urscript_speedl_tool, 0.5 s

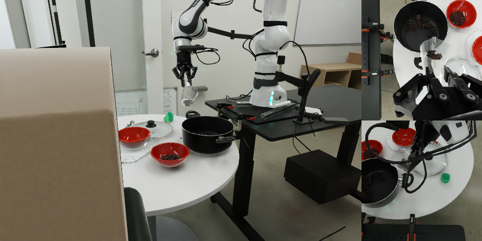R 30 293 1269, 11 91 -39, -94 -3 -33, 26. Camera 552, 0 36 93, 100 0 0

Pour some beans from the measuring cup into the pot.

speedl(in_tool([-0.121, -0.023, -0.044, -0.10, 0.44, 0.16]), a=5)
rq_move(255)
